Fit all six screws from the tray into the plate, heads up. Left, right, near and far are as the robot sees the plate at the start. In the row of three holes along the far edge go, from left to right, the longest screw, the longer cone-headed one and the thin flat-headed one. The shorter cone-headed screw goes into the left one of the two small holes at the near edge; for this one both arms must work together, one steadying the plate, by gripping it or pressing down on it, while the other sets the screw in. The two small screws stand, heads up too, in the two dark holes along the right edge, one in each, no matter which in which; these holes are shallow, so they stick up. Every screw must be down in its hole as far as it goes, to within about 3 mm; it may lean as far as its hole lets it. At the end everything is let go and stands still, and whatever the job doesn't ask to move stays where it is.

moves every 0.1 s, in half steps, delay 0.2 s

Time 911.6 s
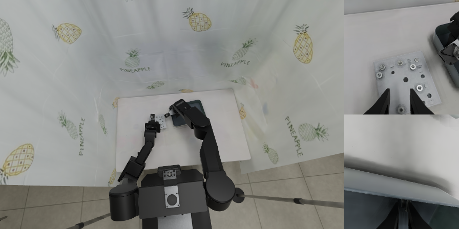C567 R498820392484598515447479582010e537727335 L463788362505567574600500493021e418783268

R499508494
R501508494
R501508494
R501506494
R501506494
R501506494
R499506494
R501506494
R502506496
R500506496
R501506494
R501506494
R500506496
R500500496
R500492496
R502494496
R502494496
R502498496
R502502498
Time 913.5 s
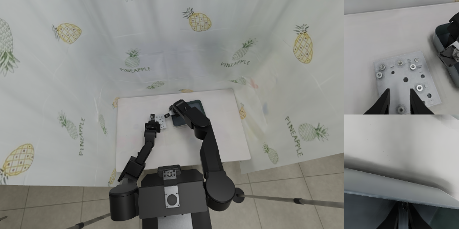C567 R498820391485598516446479581010e537727335 L463788362505567574600500493021e418783268

R502506498
R502508496
R502508496
R502506496
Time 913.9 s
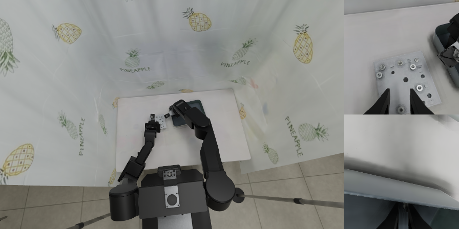C567 R498820391485598515446479581010e538727335 L463788362505567574600500493021e418783268

R503506494
R505508494
R501508494
R501508494
R501506494
R503506494
R501506494
R501508494
R503508494
R501508494
R501506494
R506506497
R510506499
R516506502
R519506506
R521506506
R525506509
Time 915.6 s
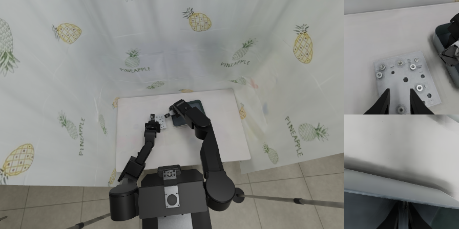C567 R498820391483597515446478582010e538727335 L463788362505567574600500493021e418783268

R531506511
R531506511503502494500
R535506514503502494500
R539506514503502494500
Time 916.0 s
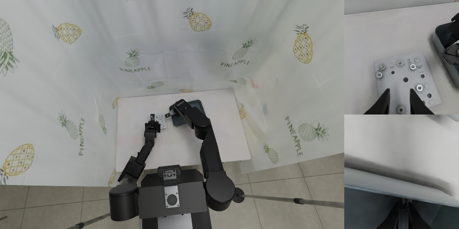C567 R498820391481597513446478581010e537727335 L463788362505567574600500493021e418783268

R541506514503504492500
R537504512501504492500
R537504510501504492500
R535504510503506492500
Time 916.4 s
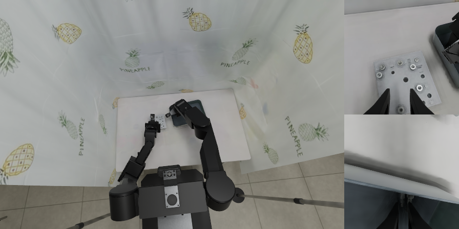C567 R498820392480597514445477580010e537727335 L463788362505567574600500493021e418783268

R533506508501504494500
R528506505
R530504505500504496500
R526504505501504494500
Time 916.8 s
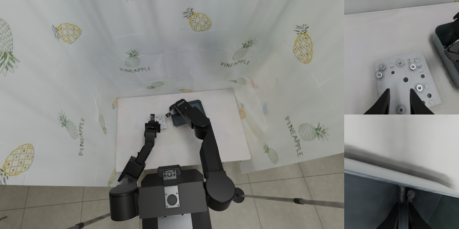C567 R499820393481597515445477581010e537726335 L463788362505567574600500493021e418783268

R522504500
R520504500
R520504500
R520504500
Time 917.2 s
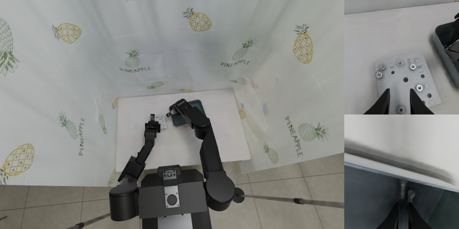C567 R500820393482597515445477581010e537726335 L463788362505567574600500493021e418783268

R520504502
R520504502
R520504502
R518504502
R518504502
R518504502
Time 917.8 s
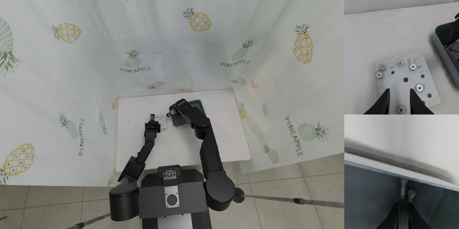C567 R500820393482597515446478581010e537726335 L463788362505567574600500493021e418783268

R518504502
R512496499
R504488498
R498486502500506498500
R489480511504508500500
R485482512506510501500
R479482512506510503500
